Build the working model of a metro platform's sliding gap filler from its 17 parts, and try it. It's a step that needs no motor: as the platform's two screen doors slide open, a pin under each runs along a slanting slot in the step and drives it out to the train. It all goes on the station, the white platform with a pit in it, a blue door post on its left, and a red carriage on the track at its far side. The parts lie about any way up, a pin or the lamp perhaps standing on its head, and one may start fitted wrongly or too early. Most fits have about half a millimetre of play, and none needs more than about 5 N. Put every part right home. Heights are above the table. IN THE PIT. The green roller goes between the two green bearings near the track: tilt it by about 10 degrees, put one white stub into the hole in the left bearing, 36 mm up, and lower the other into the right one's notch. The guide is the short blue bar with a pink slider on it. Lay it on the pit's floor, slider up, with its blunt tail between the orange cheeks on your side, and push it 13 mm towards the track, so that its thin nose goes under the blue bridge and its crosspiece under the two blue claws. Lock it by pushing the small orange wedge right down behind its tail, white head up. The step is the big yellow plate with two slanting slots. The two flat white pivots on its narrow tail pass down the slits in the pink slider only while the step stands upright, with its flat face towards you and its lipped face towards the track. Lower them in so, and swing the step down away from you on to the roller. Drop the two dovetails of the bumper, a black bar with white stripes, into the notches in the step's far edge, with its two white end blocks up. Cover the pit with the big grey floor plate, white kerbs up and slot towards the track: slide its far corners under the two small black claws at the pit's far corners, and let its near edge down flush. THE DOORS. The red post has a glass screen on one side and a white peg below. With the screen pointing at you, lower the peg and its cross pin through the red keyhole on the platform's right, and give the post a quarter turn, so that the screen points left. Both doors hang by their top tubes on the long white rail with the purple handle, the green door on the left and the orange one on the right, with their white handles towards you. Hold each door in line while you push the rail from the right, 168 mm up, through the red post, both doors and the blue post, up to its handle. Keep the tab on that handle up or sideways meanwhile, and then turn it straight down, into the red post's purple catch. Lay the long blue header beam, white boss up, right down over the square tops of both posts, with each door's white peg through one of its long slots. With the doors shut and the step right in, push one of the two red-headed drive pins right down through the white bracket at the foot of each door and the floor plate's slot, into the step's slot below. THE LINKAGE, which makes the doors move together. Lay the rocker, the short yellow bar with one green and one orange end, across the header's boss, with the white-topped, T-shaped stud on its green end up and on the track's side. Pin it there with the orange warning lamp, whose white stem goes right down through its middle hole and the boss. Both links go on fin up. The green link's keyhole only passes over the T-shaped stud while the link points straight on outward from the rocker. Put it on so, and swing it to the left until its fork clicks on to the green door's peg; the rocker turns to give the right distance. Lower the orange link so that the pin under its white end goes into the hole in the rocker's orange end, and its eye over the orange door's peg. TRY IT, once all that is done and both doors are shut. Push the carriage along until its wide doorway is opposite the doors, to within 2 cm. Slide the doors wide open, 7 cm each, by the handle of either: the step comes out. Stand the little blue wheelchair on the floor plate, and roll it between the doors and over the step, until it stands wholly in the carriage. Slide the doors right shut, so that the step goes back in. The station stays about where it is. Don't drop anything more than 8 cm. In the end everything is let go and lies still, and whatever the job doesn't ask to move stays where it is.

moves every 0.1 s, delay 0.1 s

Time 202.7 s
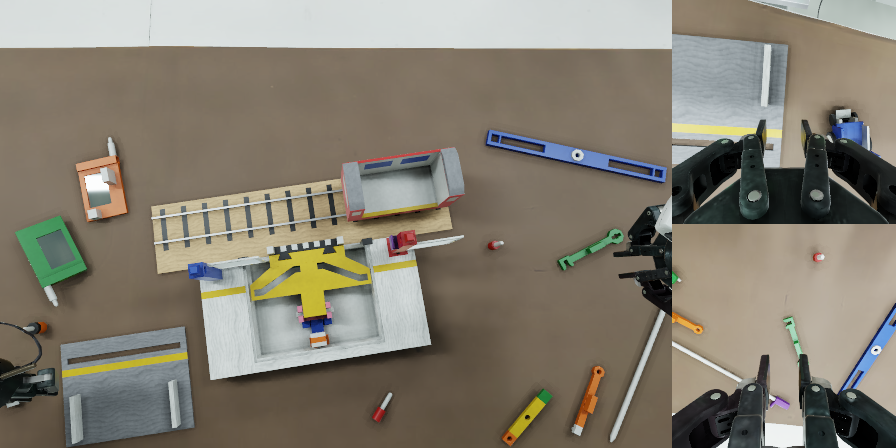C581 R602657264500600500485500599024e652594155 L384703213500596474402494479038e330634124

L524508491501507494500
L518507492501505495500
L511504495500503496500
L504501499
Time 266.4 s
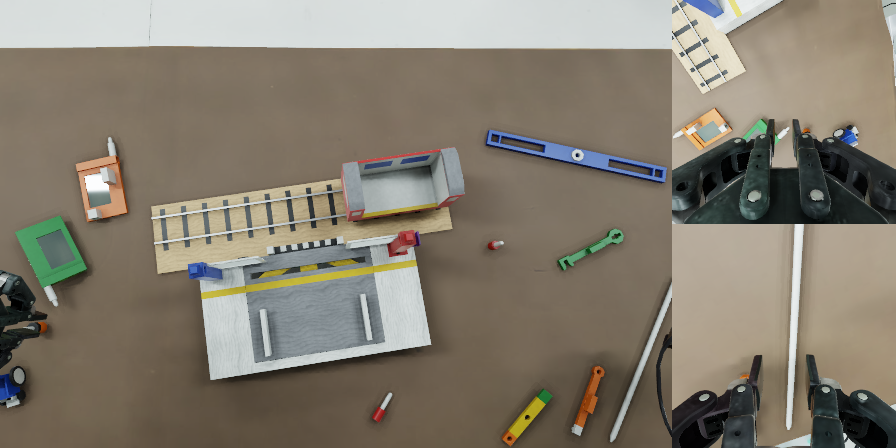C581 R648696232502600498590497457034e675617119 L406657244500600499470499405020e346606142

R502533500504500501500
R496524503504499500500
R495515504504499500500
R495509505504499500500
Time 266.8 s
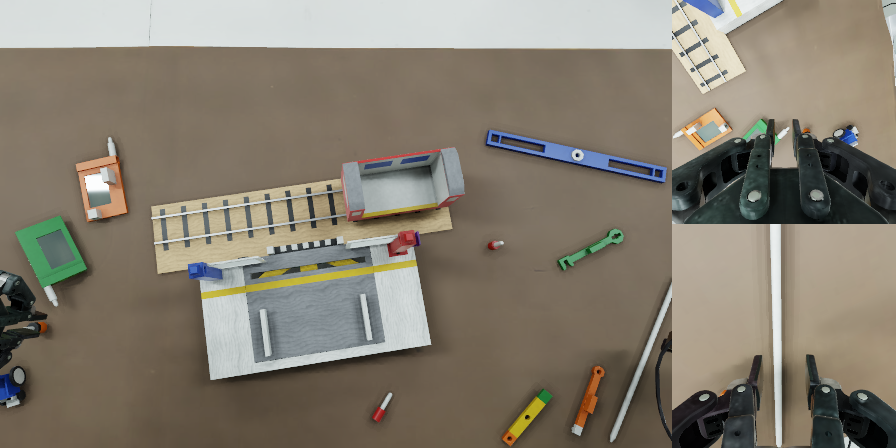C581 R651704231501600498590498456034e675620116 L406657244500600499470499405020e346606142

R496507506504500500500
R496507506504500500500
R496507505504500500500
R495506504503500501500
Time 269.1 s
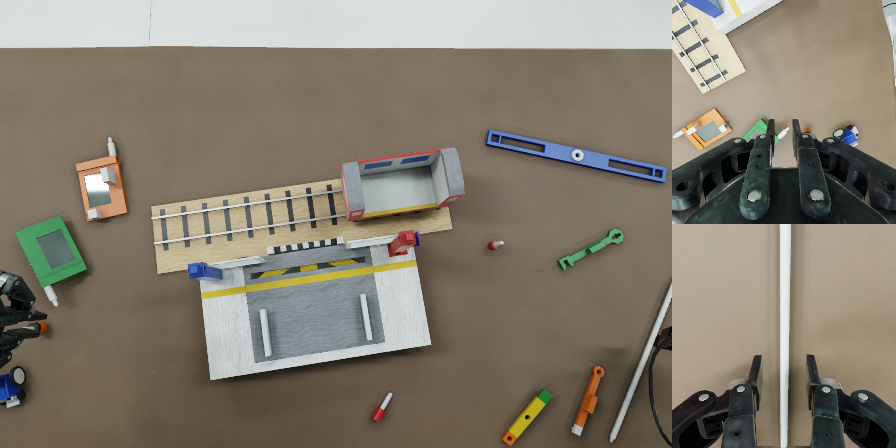C581 R650707232501600501590499456042e678624116 L406657244500600499470499405020e346606142

R498534502
R496527501
R496521500
R497512500
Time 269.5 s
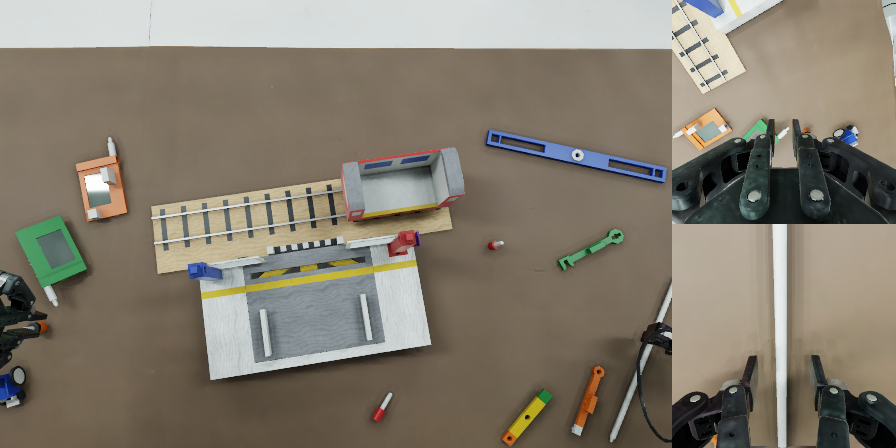C581 R651715233501600500589500455042e679626118 L406657244500600499470499405020e346606142

R498506499
R498503499
R498502499
R498502499
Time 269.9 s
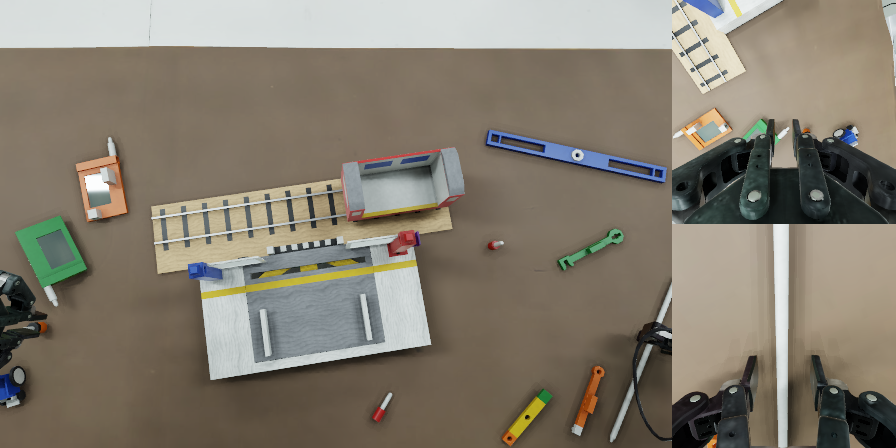C581 R650717233500600500589500455042e680626119 L406657244500600499470499405020e346606142

R498502499
R498502498
R500502497
R502501497
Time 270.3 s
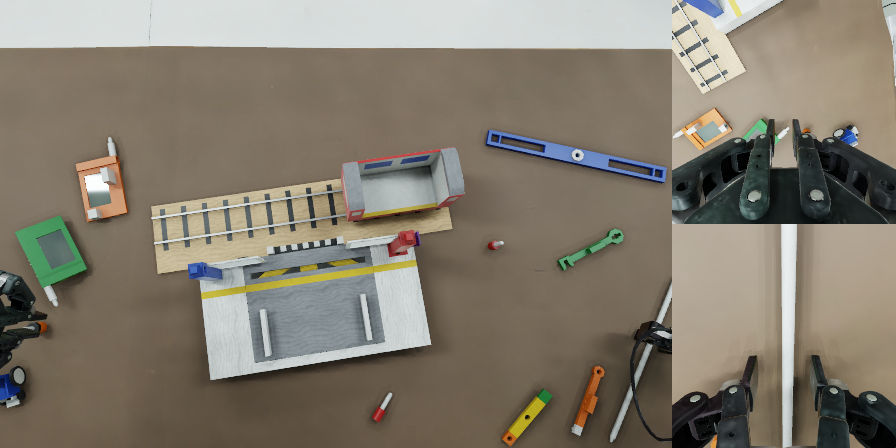C581 R649717233500600501590500456042e679625119 L406657244500600499470499405020e346606142

R503500497
R502500498
hold
hold
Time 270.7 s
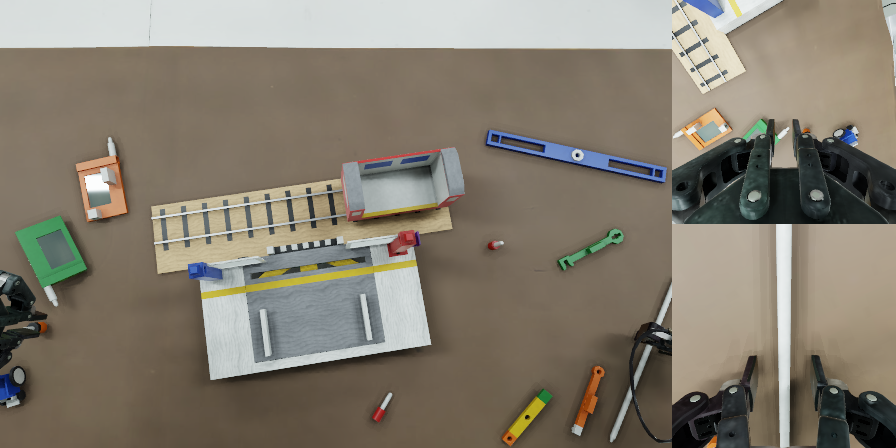C581 R650718232502600501589499455042e678623119 L406657244500600499470499405020e346606142

hold
R499498501
R499498501
R499498501
R499498501
R499498501
R499498501
R499498501
R499499501500499501460
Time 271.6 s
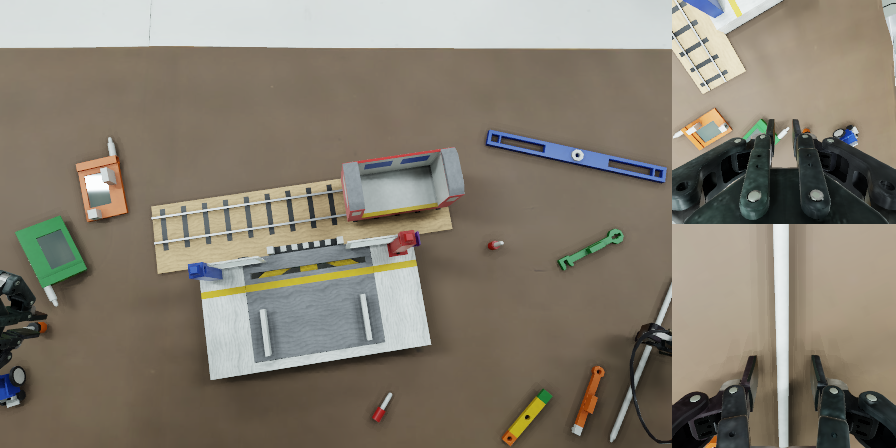C581 R650718232502600501589499455042e678623119 L406657244500600499470499405020e346606142

R499499500500499501460
R499500500500499501460
R499500500500499501476
R499500500500499501492
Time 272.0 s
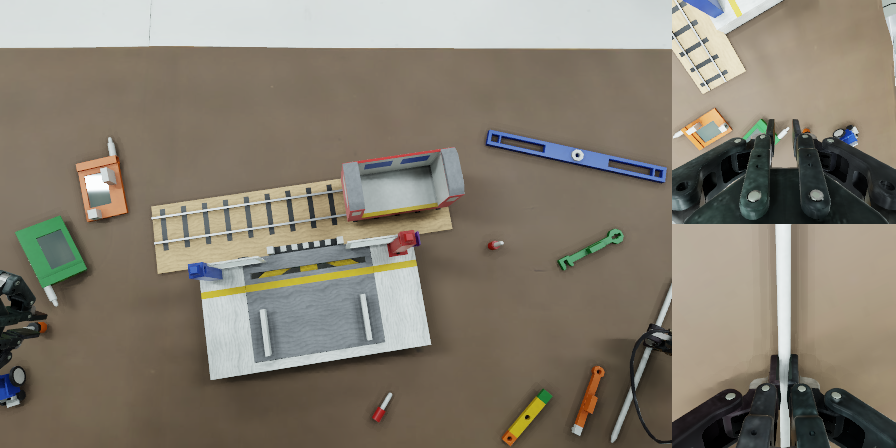C581 R650718232502600501589499455008e678623119 L406657244500600499470499405020e346606142

R499500500500500501493
R499500500500500501493
hold
hold
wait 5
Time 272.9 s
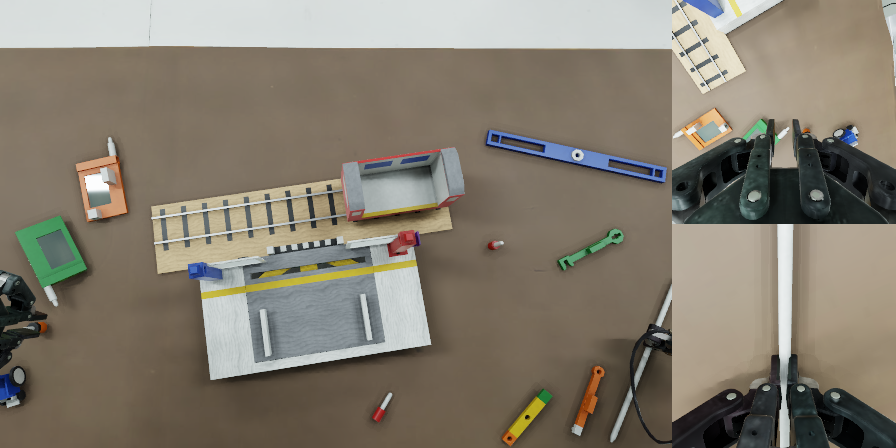C581 R650718232502600501590499456008e678624119 L406657244500600499470499405020e346606142

hold
hold
hold
hold
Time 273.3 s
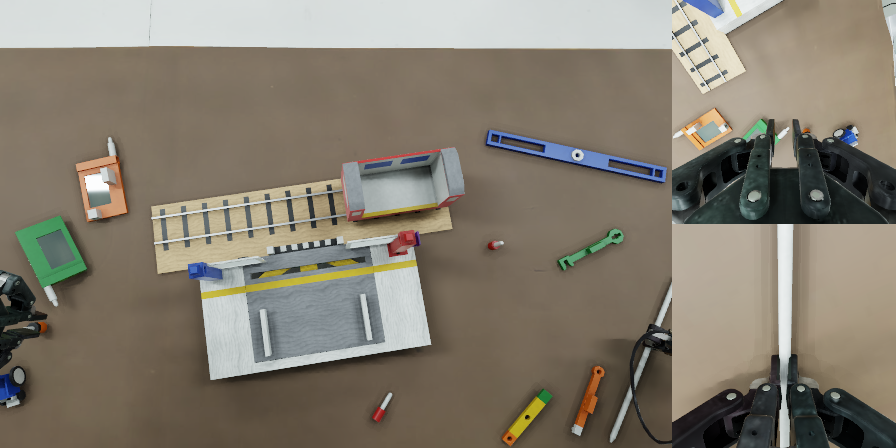C581 R650718232501600501590500456008e678624118 L406657244500600499470499405020e346606142

R501490500
R501480500
R496466504500502500493
R492455507500504500493
R476456521502511500493
R461460533503518500493
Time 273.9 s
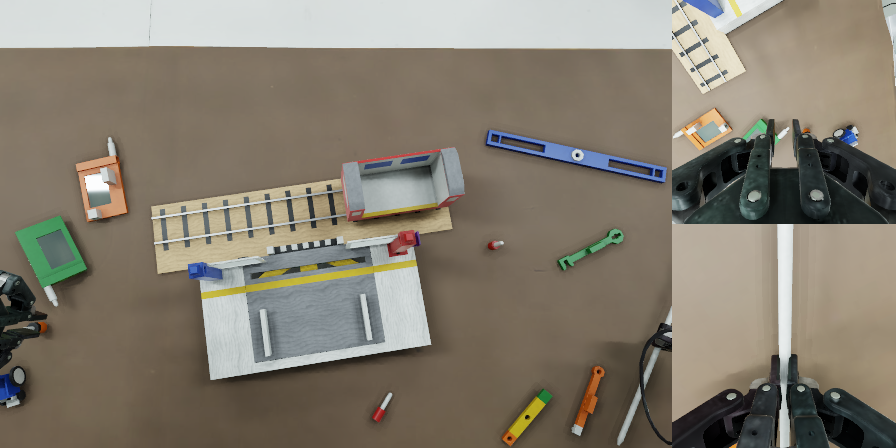C581 R649709234500600502589501454008e678623118 L406657244500600499470499405020e346606142

R447466545503524501493
R438469554502527500493
R435469560502528500493
R436468563502529498493
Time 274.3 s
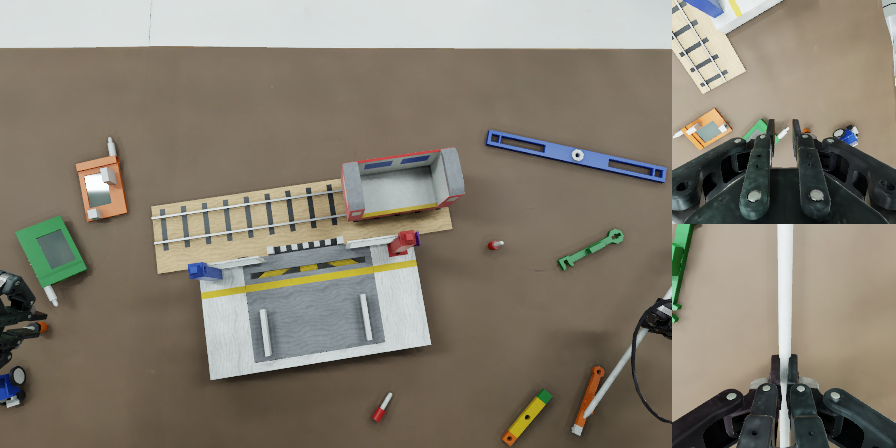C581 R635699244495600507577508436008e679621127 L406657244500600499470499405020e346606142

R439467563502530497493
R441467563502531496493
R442467563503531496493
R442468564503531496493
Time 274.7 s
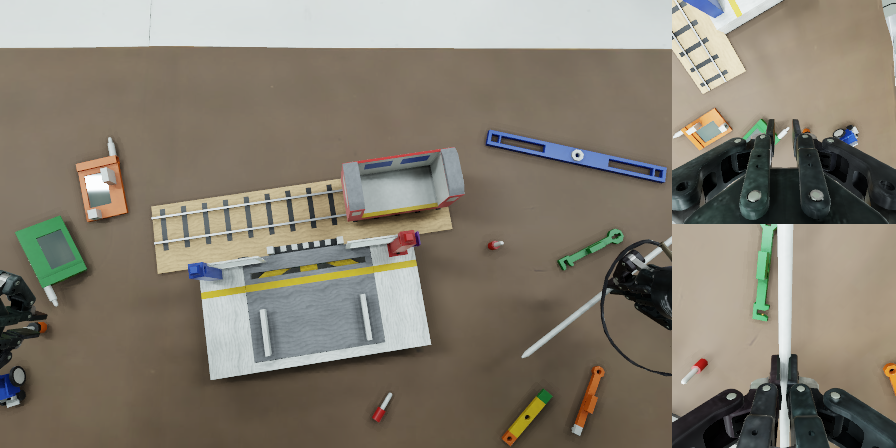C581 R613688261492599511552513416008e673612148 L406657244500600499470499405020e346606142

R442469563503531496493
R443469563504530497493
R446473554504525496493
R450478544504521495493
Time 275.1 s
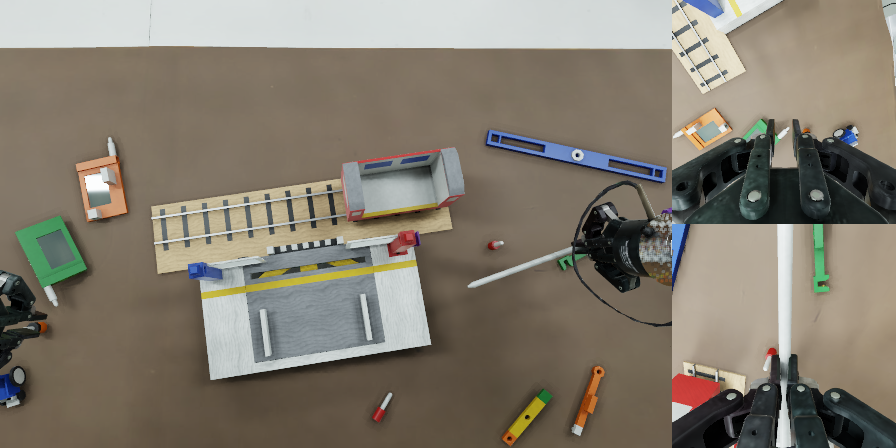C581 R599681275491599513530515406008e663604161 L406657244500600499470499405020e346606142

R459485529504514495493
R466491518504509495493
R477494511504506495493
R486494508504505495493
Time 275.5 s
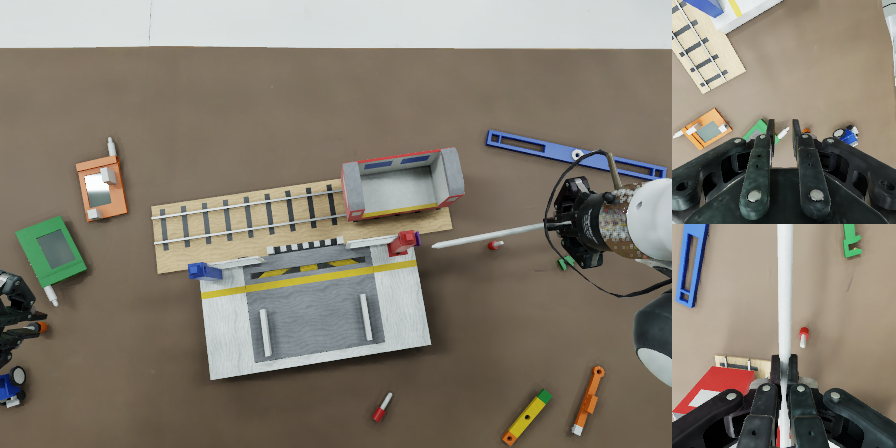C581 R588679281493599514519515403008e654600170 L406657244500600499470499405020e346606142

R490494508504504495493
R491494508504503496493
R491494508504503496493
R491493507504503495493
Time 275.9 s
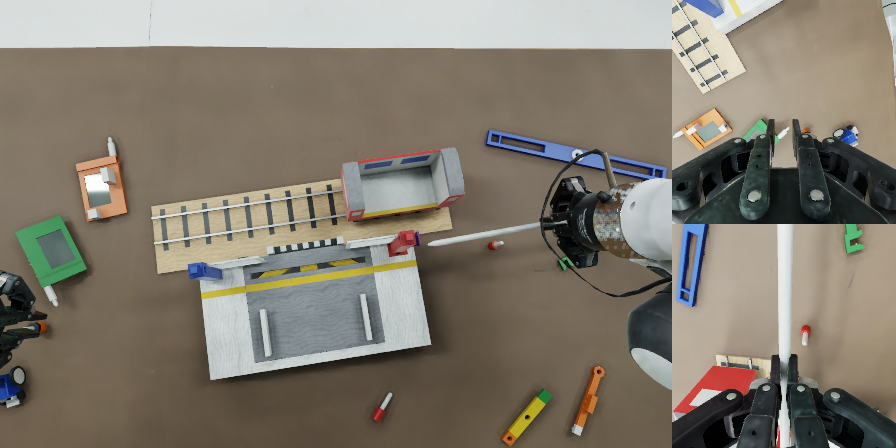C581 R587679282493599514518515403008e652599170 L406657244500600499470499405020e346606142

R492494506503503495493
R495496504502502494493
R499497503502501494493
R502498502501501494493
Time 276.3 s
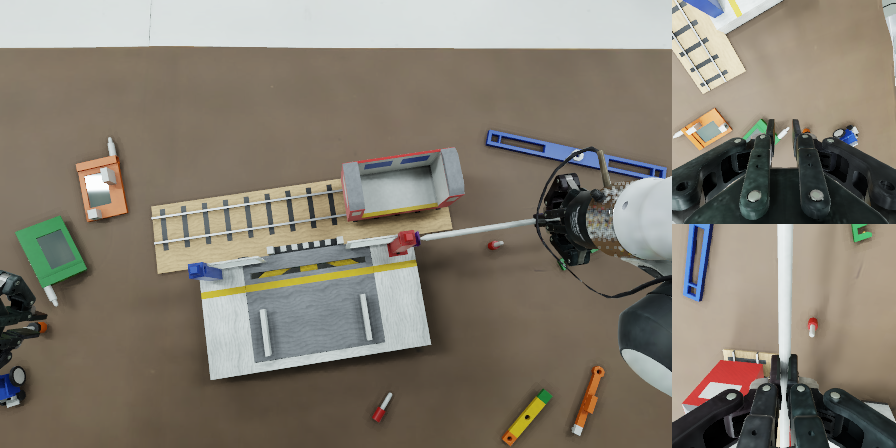C581 R584678283494598516516517403008e650597170 L406657244500600499470499405020e346606142

R504498502501500496493
R504499501
R502500500
hold
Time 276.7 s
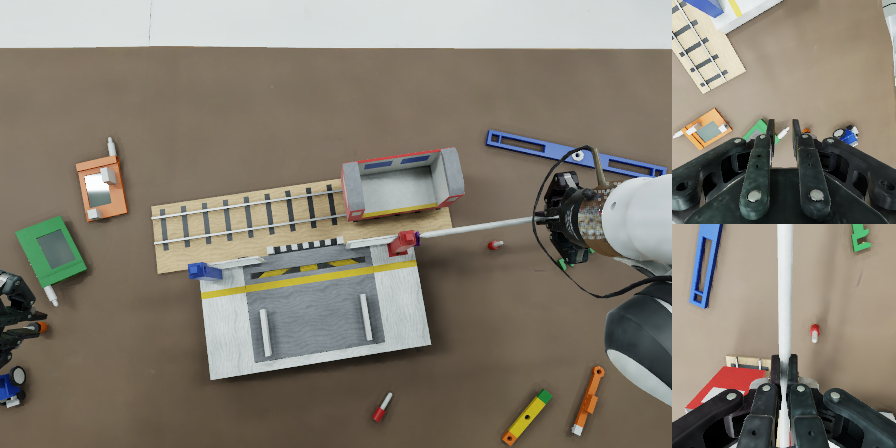C581 R585677283500598518516518403008e646594170 L406657244500600499470499405020e346606142

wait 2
R498500499
R498500499
R498500499
R498500499
R498500499
R498500499
R496500498
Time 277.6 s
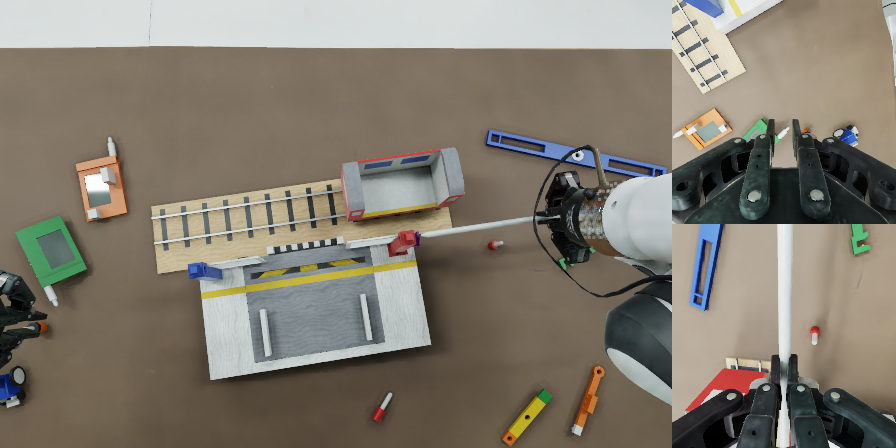C581 R585677284500598518516517403008e646594170 L406657244500600499470499405020e346606142

R494500498500500501493
R492500497
R491500497500501499493
R491500497
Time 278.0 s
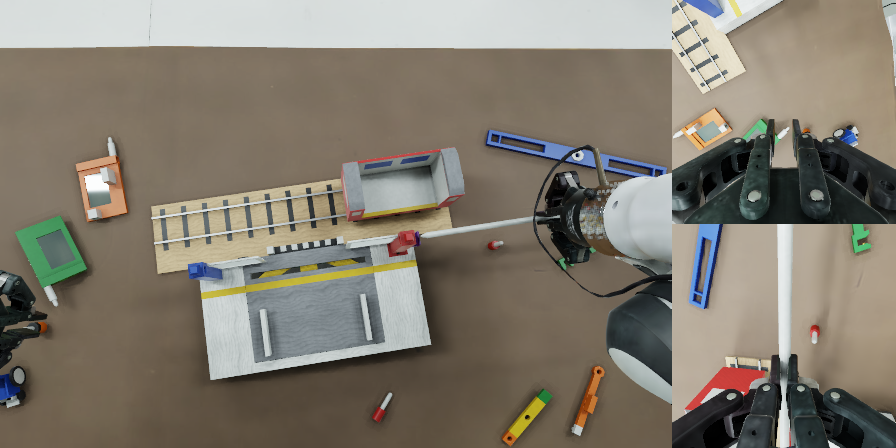C581 R585677283499598518516517403008e646595170 L406657244500600499470499405020e346606142

R493501497
R495501498
R497501498
R498501498
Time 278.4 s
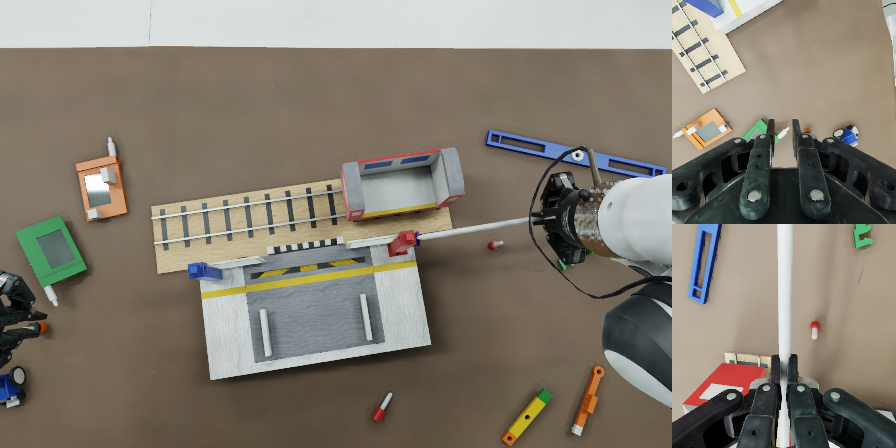C581 R583677283499598518517518403008e646595170 L406657244500600499470499405020e346606142

R499501498
R499501498
R499500499
R498500499
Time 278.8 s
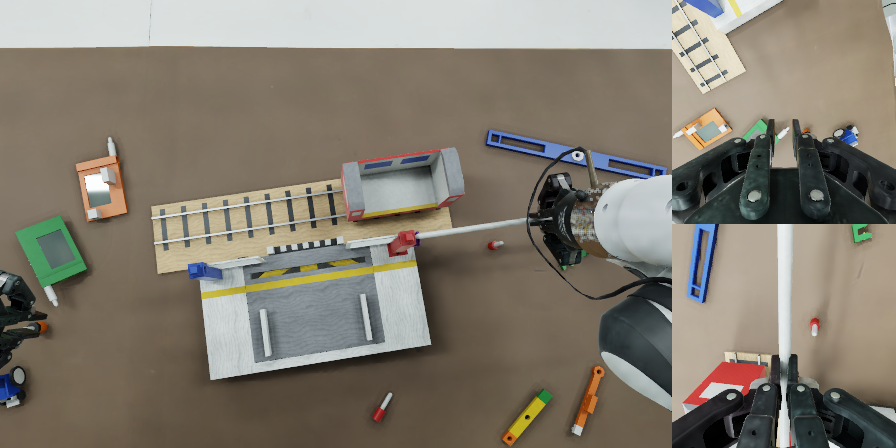C581 R582678283498598517515517403008e645595170 L406657244500600499470499405020e346606142

R498499499
R498499499
R498499499
R498500499
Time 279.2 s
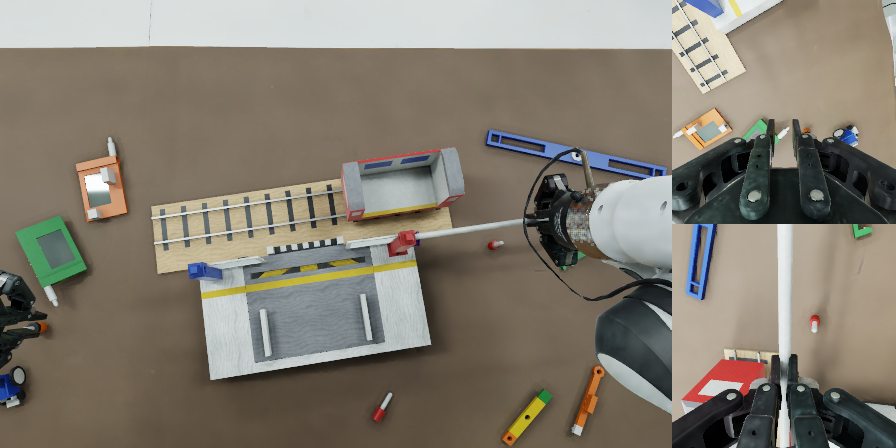C581 R581678282498598517515517403008e645595171 L406657244500600499470499405020e346606142

R497500499
hold
hold
R502499501
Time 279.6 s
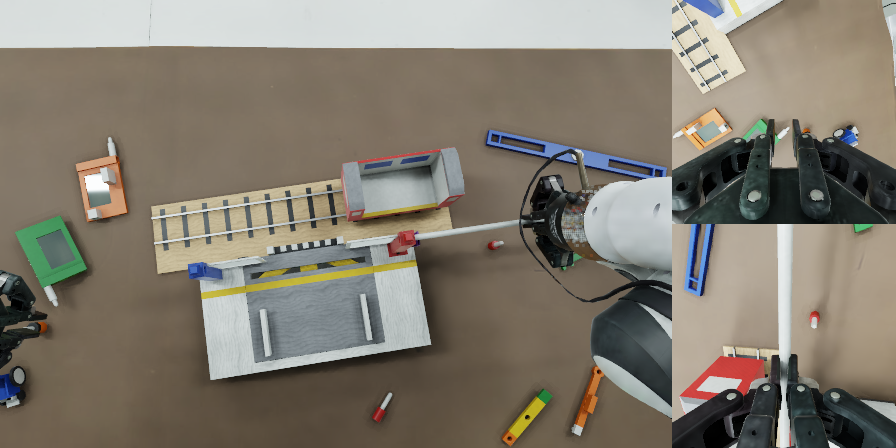C581 R579678282498598517515517403008e645595171 L406657244500600499470499405020e346606142

R503499501
R503499501
R503499501
R503499501
R503499501
R503499501
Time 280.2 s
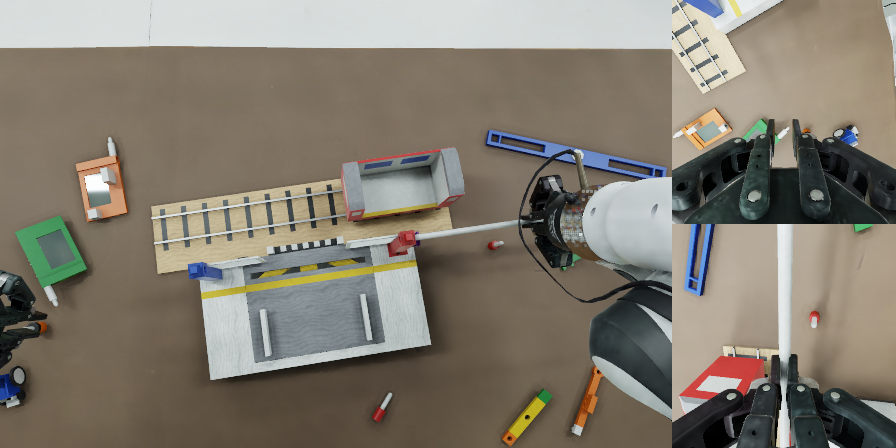C581 R579678282499598517515517403008e645594171 L406657244500600499470499405020e346606142

R503500501
R502500500
R502500500
R502501500
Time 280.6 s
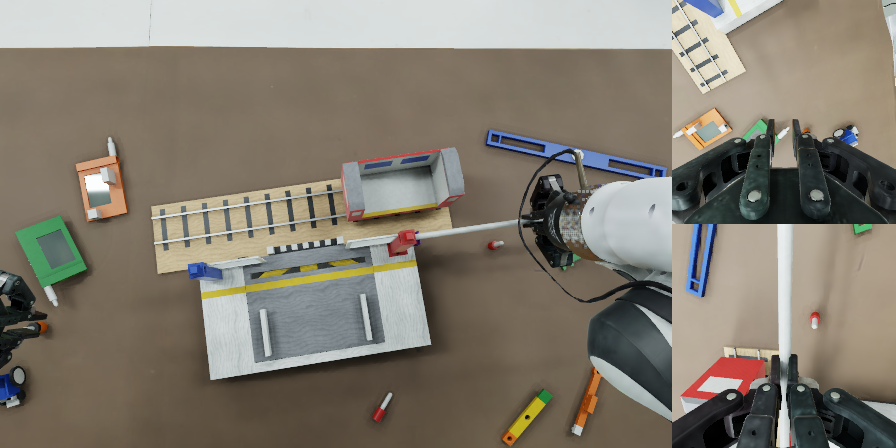C581 R579677282500598518515517403008e644594171 L406657244500600499470499405020e346606142

R502501500
R502501500
R502501500
R498501500
R494501500
R490501499
R486501499500499501493
R487501499
R489501500
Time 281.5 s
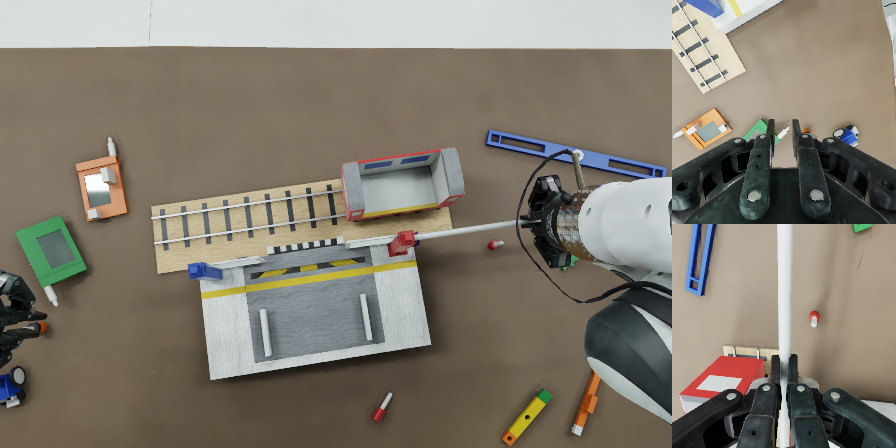C581 R578677282500598518516517403008e643594171 L406657244500600499470499405020e346606142

R491501500
R492501501
R492501501
R492501501
R493501501
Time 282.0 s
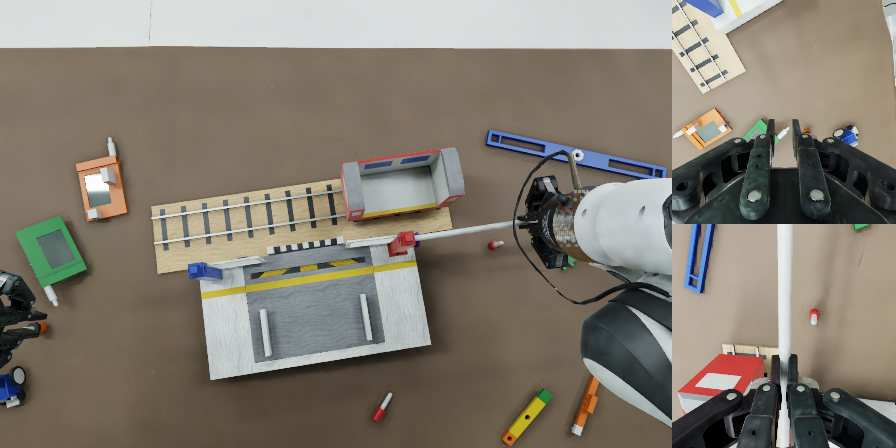C581 R578677282500598517516517403008e642593171 L406657244500600499470499405020e346606142

R494500501
R496500501
R498500501
hold
